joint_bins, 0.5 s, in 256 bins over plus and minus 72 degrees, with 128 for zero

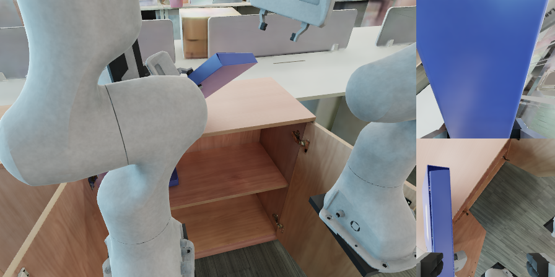R joints 0 -40 7 -152 25 109 93, 319 -142 775, -7 32 -95, -78 -61 -15, 78. L joints 12 3 -8 -164 -107 87 78, 359 76 649, 36 -92 13, 63 34 70, 35. Camera -304 201 941, 78 -20 -59, -24 -97 0

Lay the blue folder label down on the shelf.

127 122 136 129 148 127 170 254 132 116 134 131 156 116 62 0
